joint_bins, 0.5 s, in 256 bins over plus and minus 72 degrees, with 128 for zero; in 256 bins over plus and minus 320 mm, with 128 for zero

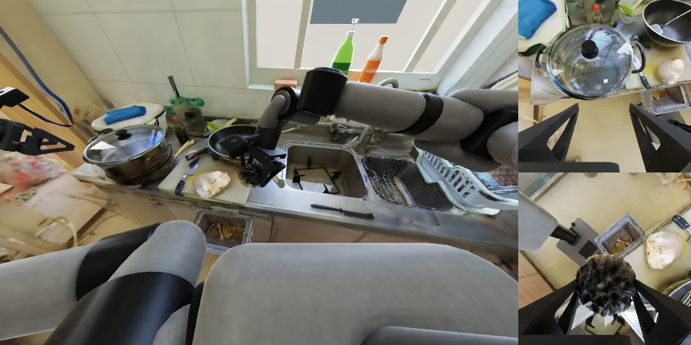R joints -66 37 -56 -134 7 42 -83, 332 75 216, -25 28 -93, 76 65 0, 74. L joints 30 92 70 -74 31 40 -88, 416 641 260, 61 -23 -76, -35 -94 1, 81. Torso joints 556. Base. Camera 64 62 501, 70 0 -72, 0 -100 0

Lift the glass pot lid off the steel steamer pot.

128 128 128 128 128 128 128 191 128 128 128 128 128 128 128 228 128 131 137 123
